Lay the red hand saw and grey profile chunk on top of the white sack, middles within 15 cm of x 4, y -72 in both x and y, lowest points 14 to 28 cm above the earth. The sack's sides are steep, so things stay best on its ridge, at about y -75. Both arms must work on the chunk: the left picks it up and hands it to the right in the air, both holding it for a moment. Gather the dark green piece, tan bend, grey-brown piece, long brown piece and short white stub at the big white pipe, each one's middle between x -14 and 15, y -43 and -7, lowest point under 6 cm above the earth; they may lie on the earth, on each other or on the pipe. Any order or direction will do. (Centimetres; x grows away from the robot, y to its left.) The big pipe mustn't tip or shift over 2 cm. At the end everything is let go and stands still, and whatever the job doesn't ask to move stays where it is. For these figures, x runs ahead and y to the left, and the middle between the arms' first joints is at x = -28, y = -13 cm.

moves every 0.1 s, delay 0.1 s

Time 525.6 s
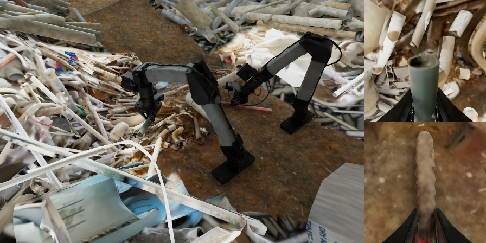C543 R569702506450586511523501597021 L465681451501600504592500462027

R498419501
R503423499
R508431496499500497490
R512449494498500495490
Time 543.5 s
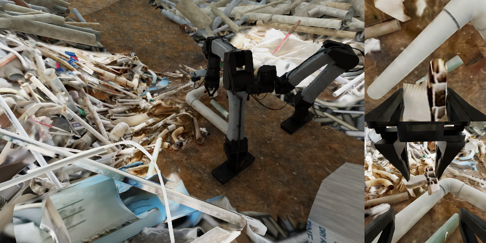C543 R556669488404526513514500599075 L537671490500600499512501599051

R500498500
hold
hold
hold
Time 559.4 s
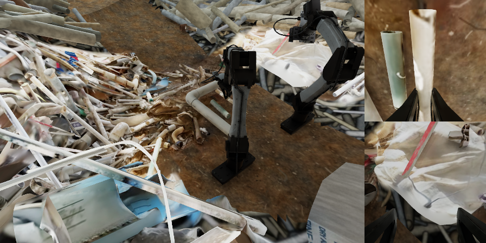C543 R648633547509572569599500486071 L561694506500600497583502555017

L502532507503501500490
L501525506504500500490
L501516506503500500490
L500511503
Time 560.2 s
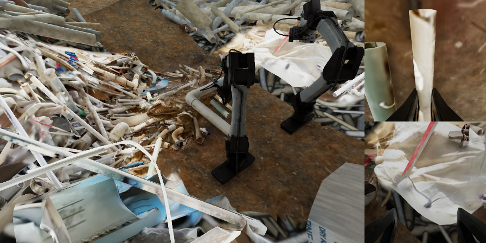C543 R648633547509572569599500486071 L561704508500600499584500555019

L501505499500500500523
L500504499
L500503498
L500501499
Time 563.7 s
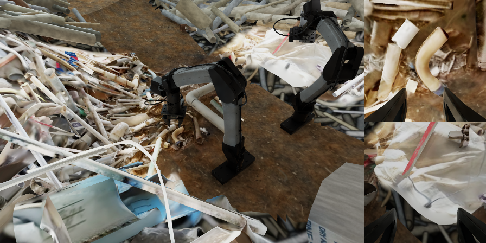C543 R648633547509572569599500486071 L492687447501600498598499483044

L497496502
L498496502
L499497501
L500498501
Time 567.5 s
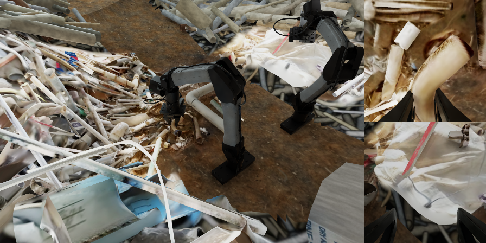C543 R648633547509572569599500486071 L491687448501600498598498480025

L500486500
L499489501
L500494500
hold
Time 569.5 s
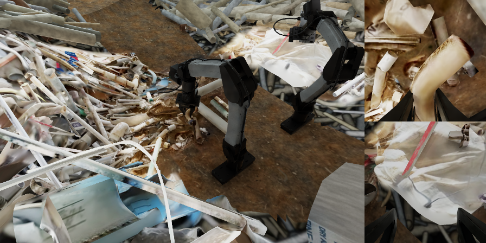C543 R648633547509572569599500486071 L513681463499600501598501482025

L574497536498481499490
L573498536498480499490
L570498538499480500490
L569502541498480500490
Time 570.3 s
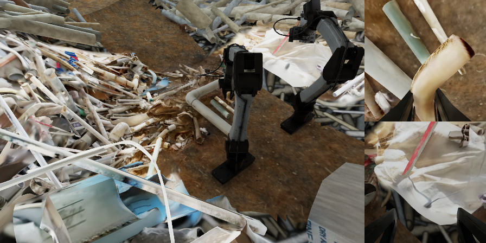C543 R648633547509572569599500486071 L560680489501600502600500500025

L556527532498484501490
L535543519497486502490
L521553514498490502490
L508552509500493502490
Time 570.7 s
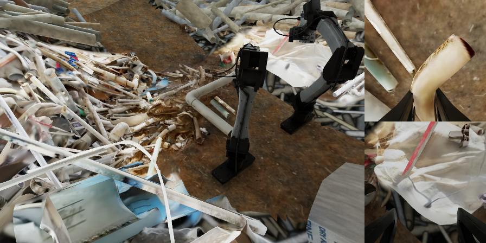C543 R648633547509572569599500486071 L578688497501600499600499510025

L503549506501495502490
L500540505501497502490
L500533506502498502490
L499523505
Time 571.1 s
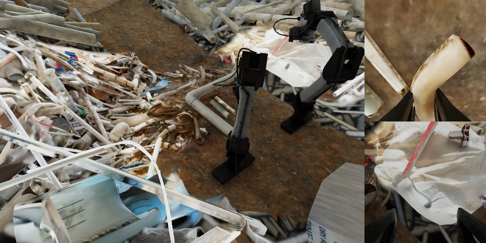C543 R648633547509572569599500486071 L580701499501600499599499514025

L498517502
L498513500
L498512498
L497512497498499502516
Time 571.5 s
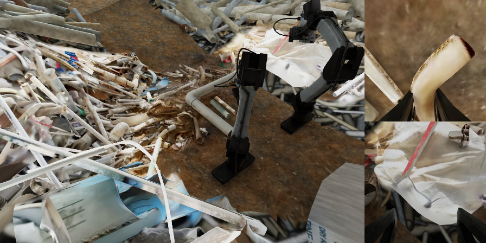C543 R648633547509572569599500486071 L580702500502600501599498514025

L497511496498499502516
L497510497498499502515
L498507497
L498504499
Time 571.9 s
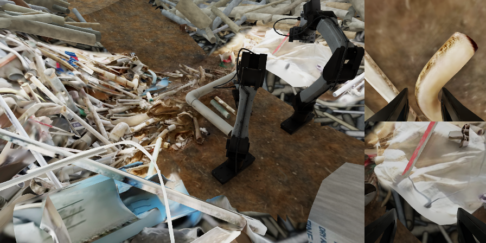C543 R648633547509572569599500486071 L580704499501600499599499515040

hold
hold
hold
hold
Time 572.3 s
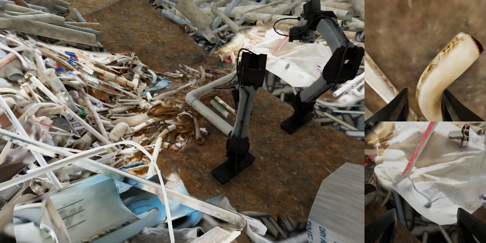C543 R648633547509572569599500486071 L579705499500600500599500516040

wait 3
L501486500
L501472500
L497450498
L493430497
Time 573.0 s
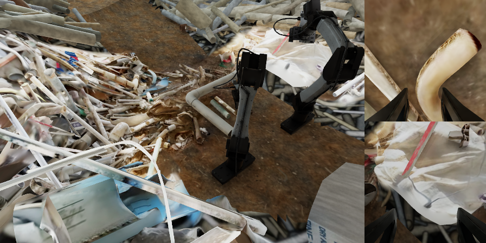C543 R648633547509572569599500486071 L579703499500600498599501516040

L477429487
L463434476
L442454462
L429474453
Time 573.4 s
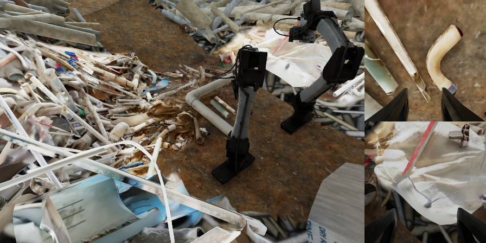C543 R648633547509572569599500486071 L573686497500600501599500516040

L424489449498503501500
L426493453500505500500
L428495458503507500500
L429497461505507500500
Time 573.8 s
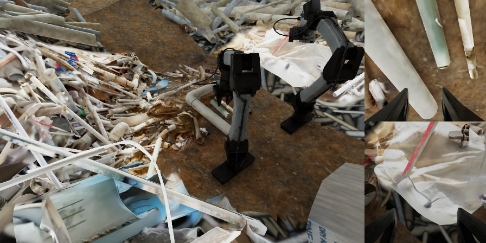C543 R648633547509572569599500486071 L545685478500600494598501521040

L433499465506508500500
L437500469506509501500
L451499478506509501500
L462498485506509502500
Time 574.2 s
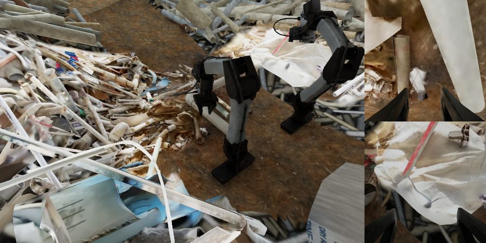C543 R648633547509572569599500486071 L526687466501600494598500522040

L479495495506508502500
L489492500506507502500
L496491504505505501500
L497490503505503501500
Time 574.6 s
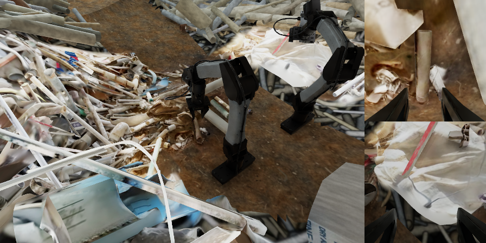C543 R648633547509572569599500486071 L519689463501600495599500516040

L497490503505502501500
L497490503505501501500
L498492502504501501500
L499495502
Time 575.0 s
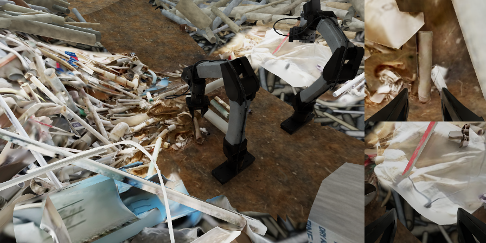C543 R648633547509572569599500486071 L519687463500600497599501515040

L500498502
hold
hold
hold
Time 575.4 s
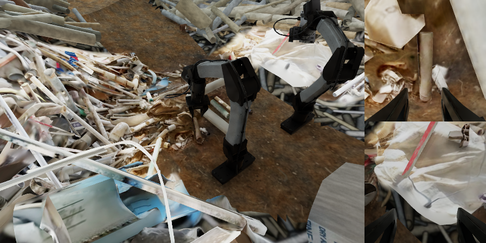C543 R648633547509572569599500486071 L518687463499600499599501514040

L499512505507500501500
L498523509513500502500
L499534510515500502500
L497537513516500503500
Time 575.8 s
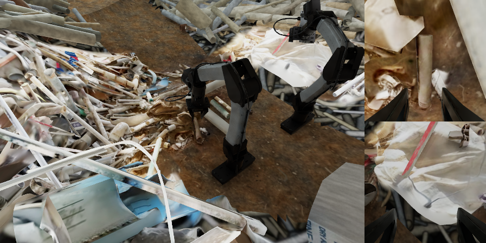C543 R648633547509572569599500486071 L519693462500600505599500514040

L495533516513500503500
L493527515510500503500
L493520515507500503500
L496521510504500501500
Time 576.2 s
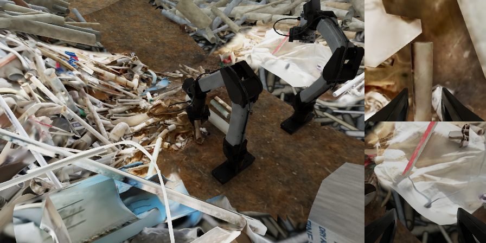C543 R648633547509572569599500486071 L519700464498599514599500515040

L499518504
L501513501
L501509500
L501508499
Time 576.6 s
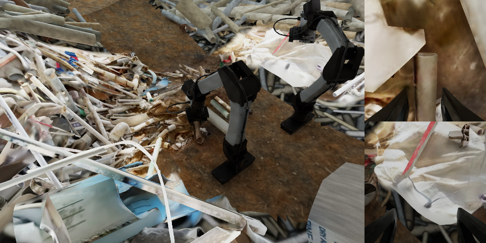C543 R648633547509572569599500486071 L518703466496598518599501515040

L502508498
L502509497
L502508497498500499460
L502505497498500499460
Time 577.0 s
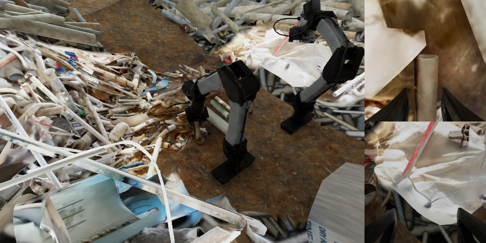C543 R648633547509572569599500486071 L518704466497598517599501515032

L501502499499500500478
L501502499499500500477
L501502499499500500477
L501490496
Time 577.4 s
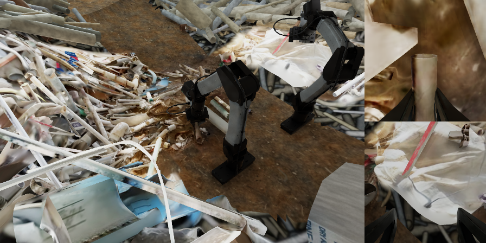C543 R648633547509572569599500486071 L518705466497599517599500515024

L502479493
L501458493
L499438495
L497432500502500502490
L499438498
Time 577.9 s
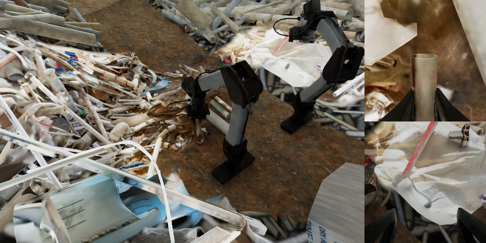C543 R648633547509572569599500486071 L518695465498599516599500515024

L503462492
L505480490497501499490
L504488492
L501488496
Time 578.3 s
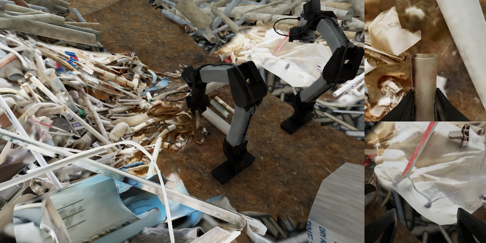C543 R648633547509572569599500486071 L518686465498599516599500514024

L499487498
L498487500
L498488501502500502490
L497490502502500502490
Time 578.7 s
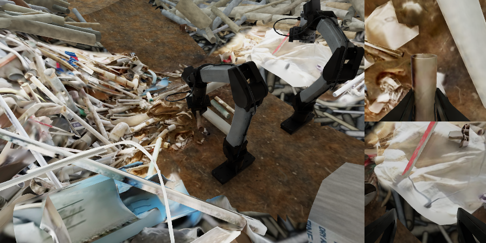C543 R648633547509572569599500486071 L519685464498599515599499514024

L498495501
hold
hold
hold
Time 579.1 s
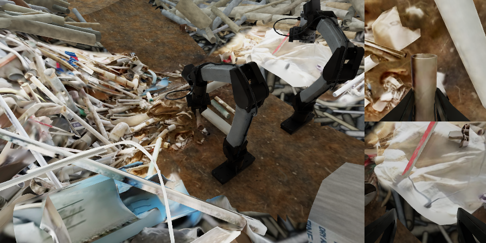C543 R648633547509572569599500486071 L518683464497599516599501514024

hold
L510499506
L522498511
L540496520
L555495527
L565494530501496499490
L567494532501494499490
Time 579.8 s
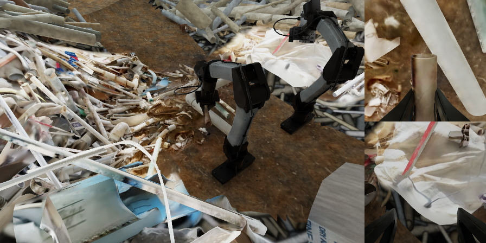C543 R648633547509572569599500486071 L534681472498599517600501508024

L568495533500492499490
L568499534499491499490
L568505533497490500490
L568508532497491500490
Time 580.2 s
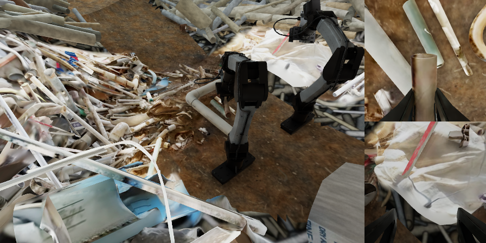C543 R648633547509572569599500486071 L555678482499598519600500507024

L568509532497491501490
L567510532497491501490
L567513531497492501490
L566515529497492502490
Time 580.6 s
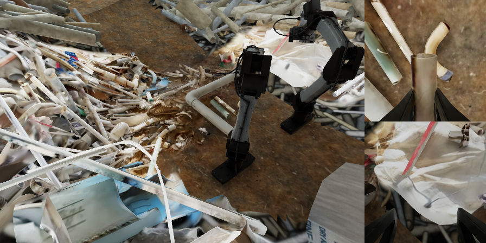C543 R648633547509572569599500486071 L582678496500598519600498509024

L556528523497493502490
L547539518497494502490
L527553509496494503490
L515559506498495503490
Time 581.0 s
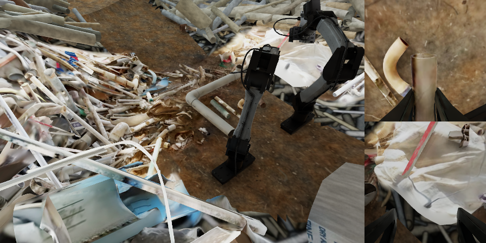C543 R648634547509572569599500486071 L598685502500599517599498511024

L507554505500496502490
L504549502500497502490
L504542501
L504537501
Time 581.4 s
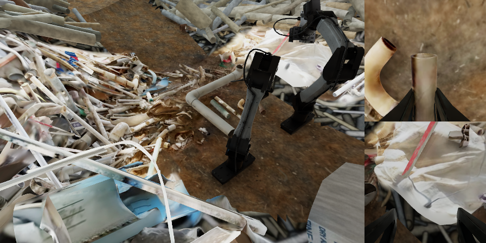C543 R648634547509572569599500486071 L600697504498599516599499514024

L503529498
L502523497
L501519496
L501518494
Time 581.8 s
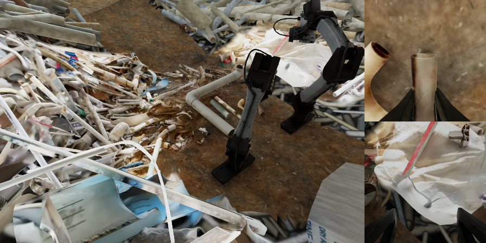C543 R648634547509572569599500486071 L601701505499598518599498514024

L501518493498500503517
L500518493498500503517
L500516493497500502516
L500511496
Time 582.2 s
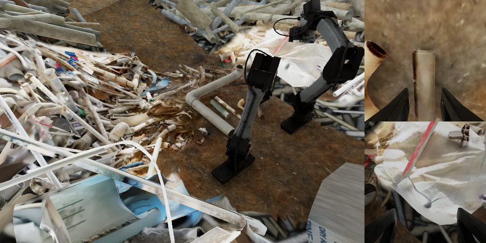C543 R648634547509572569599500486071 L601703504498598517599500514040

L499505499
hold
hold
hold
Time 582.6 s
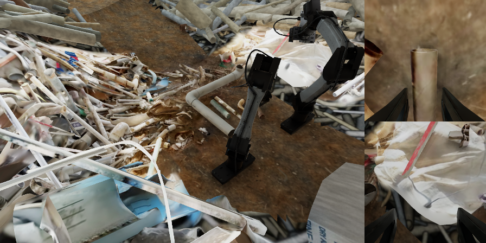C543 R648634547509572569599500486071 L601705503497599516599501514040

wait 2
L500486499
L500474500
L496452499
L494432500
L477428494502505499500
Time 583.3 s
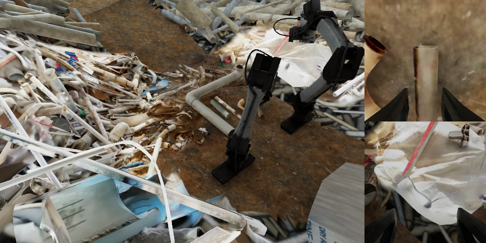C543 R648634547509572569599500486071 L601702503496599514599502514040

L463430486501511499500
L440450476498517500500
L426472469496522500500
L423487464494526500500
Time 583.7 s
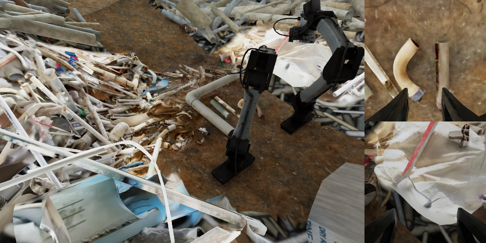C543 R648634547509572569599500486071 L589684501497599517600501508040

L426491465495528499500
L431488470497530498500
L432487471499532497500
L432489471499533497500
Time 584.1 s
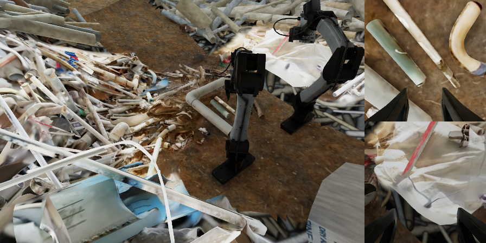C543 R648634547509572569599500486071 L558684489498600509599503486040

L432492470499533498500
L433494469498533498500
L434495470499534498500
L434496470499534499500
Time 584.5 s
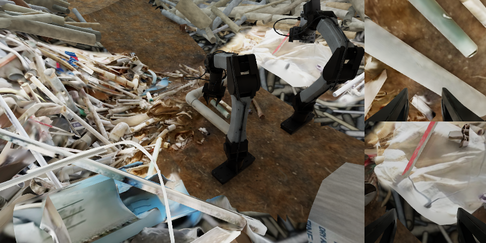C543 R648634547509572569599500486071 L535684481499600505594503467040

L434498470499534499500
L434501470498534499500
L432503472498534499500
L435502477498532499500
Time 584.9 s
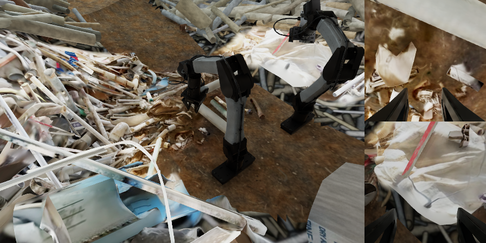C543 R648634547509572569599500486071 L508686469499600501582501443040

L440500479499531500500
L454498484500527500500
L466498487500522499500
L483496493500516499500
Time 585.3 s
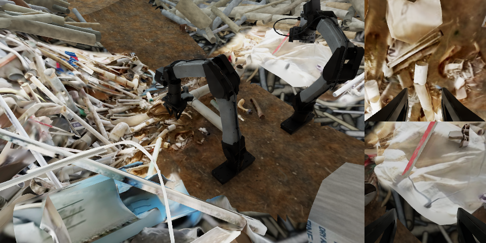C543 R648634547509572569599500486071 L489688463498600499568501427040

L494495498500511498500
L501495500501507498500
L502494501501504498500
L502495501501503498500
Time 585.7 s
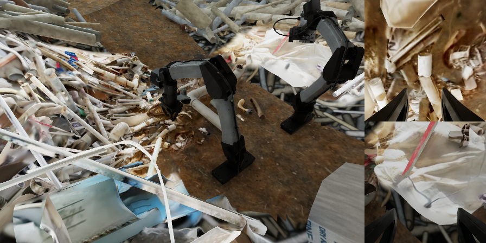C543 R648634547509572569599500486071 L487688462497600499562501422040

L502495501501502498500
L501495501
L502497501
L502499501
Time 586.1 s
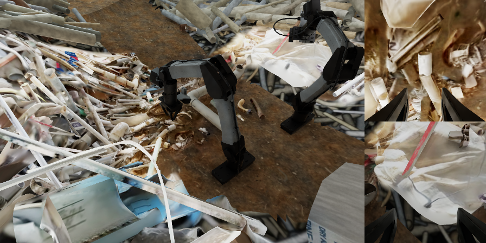C543 R648634547509572569599500486071 L487687462497600499561501420040

hold
hold
hold
hold
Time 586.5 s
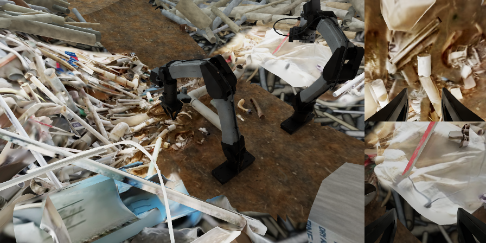C543 R648634547509572569599500486071 L488687462499600499560500420040

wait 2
L499512500
L499524500
L499536500
L500544500
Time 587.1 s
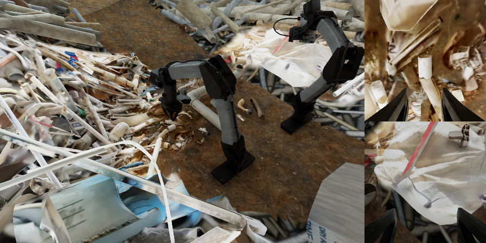C543 R648634547509572569599500486071 L488690462499600499561500420040

L499539502
L497533504
L496525504502500503500
L496521504502500502500
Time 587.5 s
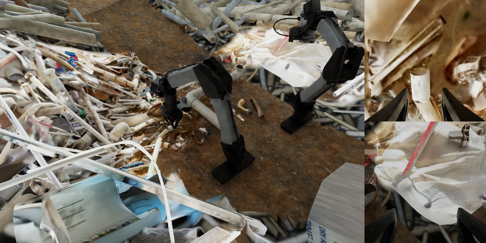C543 R648634547509572569599500486071 L488701462501600498561498420040

L498514502
L499510501
L501506500
L502505499
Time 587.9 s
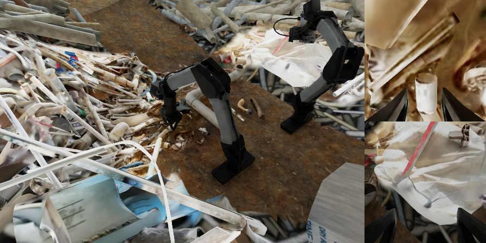C543 R648634547509572569599500486071 L487704463500600499561500420040

L503505498
L503505498
L502504498
hold
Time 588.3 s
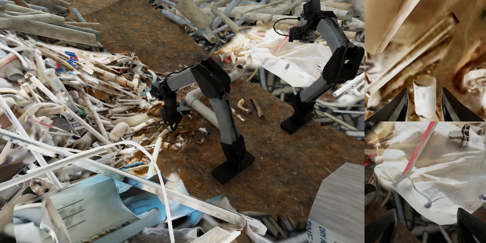C543 R648634547509572569599500486071 L488705463500600499561499420040

L500501500500500501460
L500500500500500501460
L500500500500500500478
L500499500500500500478
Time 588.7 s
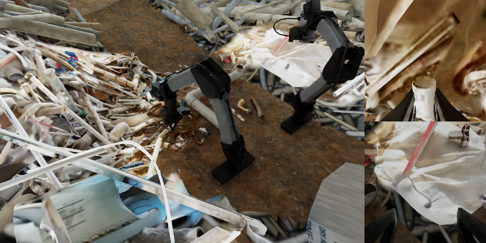C543 R648634547509572569599500486071 L488706463500600499561500420024

L500499500500500500478
L502487502
L505476504
L507455505
L506435507
L506430508
L509436505
